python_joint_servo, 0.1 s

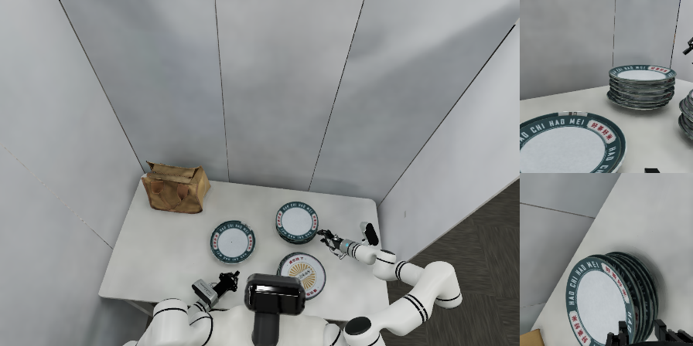R joints 45 50 -169 -94 -140 5 312, 415 -213 155, 51 47 -72, -51 -50 -70, 35. L joints 23 -104 137 70 1 36 -11, 259 126 66, 76 -55 -34, -58 -81 0, 0. Camera -94 24 1387, 54 3 -84, 8 -100 2
right.servo_j([0.781, 0.880, -2.955, -1.649, -2.451, 0.082, 5.453])
right.gripper.move(0.035)
left.servo_j([0.402, -1.819, 2.383, 1.230, 0.011, 0.627, -0.194])
left.gripper.move(0.000)

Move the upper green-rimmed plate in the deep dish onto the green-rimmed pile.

right.servo_j([0.777, 0.878, -2.947, -1.651, -2.459, 0.074, 5.458])
right.gripper.move(0.036)
